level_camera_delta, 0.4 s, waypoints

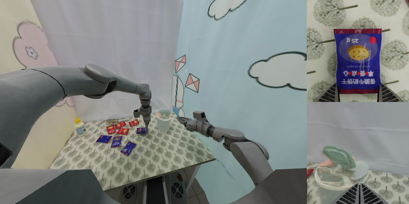R 205 411 544, -47 29 83, 87 0 49, 0. L -43 557 568, 4 100 3, -8 -3 100, 57. Base. Camera 588, 1 45 89, 100 -2 0

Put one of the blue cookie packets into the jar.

R500500500500500500500 L547441512531468470498 B500500500
